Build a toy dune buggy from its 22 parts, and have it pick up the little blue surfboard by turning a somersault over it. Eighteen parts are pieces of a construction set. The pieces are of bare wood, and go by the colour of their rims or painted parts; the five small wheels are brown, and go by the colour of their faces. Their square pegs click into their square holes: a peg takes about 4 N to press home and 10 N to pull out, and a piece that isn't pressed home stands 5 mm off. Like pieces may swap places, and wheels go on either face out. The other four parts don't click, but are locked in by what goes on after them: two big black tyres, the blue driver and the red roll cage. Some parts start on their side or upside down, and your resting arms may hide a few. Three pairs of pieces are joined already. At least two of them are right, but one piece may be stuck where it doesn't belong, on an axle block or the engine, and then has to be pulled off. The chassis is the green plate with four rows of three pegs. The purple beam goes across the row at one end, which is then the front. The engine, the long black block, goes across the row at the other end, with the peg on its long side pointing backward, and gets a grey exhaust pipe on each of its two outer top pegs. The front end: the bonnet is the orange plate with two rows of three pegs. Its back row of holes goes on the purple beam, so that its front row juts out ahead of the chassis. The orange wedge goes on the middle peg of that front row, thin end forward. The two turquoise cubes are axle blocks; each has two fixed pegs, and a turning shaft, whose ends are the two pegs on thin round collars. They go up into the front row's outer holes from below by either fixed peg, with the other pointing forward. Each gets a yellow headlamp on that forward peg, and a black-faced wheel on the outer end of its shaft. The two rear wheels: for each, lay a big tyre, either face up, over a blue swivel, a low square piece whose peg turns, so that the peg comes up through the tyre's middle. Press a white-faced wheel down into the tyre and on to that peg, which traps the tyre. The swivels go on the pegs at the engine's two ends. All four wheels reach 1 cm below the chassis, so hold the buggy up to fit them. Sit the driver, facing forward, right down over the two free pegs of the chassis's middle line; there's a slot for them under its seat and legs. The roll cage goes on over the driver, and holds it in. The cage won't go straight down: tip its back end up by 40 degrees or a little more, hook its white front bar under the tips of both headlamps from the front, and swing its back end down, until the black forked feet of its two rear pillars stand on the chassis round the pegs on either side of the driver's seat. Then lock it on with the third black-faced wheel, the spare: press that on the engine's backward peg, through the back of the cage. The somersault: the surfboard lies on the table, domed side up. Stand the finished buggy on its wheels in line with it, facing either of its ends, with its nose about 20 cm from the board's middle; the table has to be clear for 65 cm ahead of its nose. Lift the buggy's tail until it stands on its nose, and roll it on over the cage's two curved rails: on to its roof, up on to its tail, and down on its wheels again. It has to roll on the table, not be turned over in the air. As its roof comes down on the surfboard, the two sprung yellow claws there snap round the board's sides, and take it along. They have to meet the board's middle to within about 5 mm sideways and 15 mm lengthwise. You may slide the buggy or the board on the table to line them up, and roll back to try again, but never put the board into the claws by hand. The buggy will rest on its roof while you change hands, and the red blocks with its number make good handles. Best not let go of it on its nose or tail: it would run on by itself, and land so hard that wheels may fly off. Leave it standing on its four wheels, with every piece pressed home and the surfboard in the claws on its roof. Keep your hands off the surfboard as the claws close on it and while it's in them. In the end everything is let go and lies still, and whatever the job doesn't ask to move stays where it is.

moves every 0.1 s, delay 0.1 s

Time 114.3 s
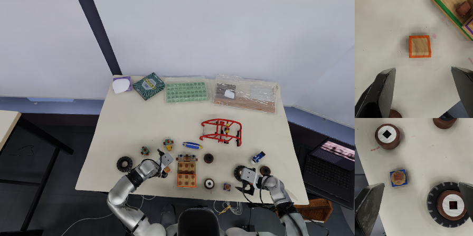C562 R575727289445579528542497591080e598672234 L483736301521596517567498426059e450677264

hold
L502508502
L504517505500500501500
L504522505
L501521504500499502500
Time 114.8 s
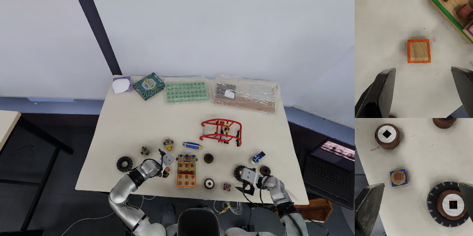C562 R575727289446579528542497591080e598672234 L485740302521596517567498425059e451679265

L499517503
L500511502
L499510501
L499510500
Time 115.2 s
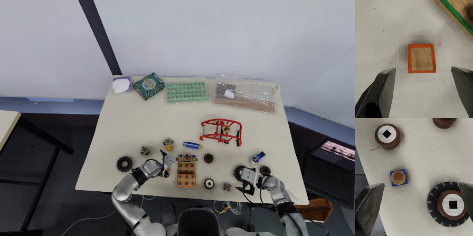C562 R575727289446579528542497591080e598672234 L486744303520596517567499426059e452681267

L499511500
L499510500
L500511500
L499510499
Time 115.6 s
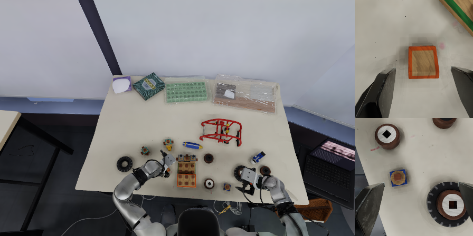C562 R575727289446579528542497591080e598672234 L486747303520596517567499426059e452683267

L499507499
L498504499
L499503499
L499503499
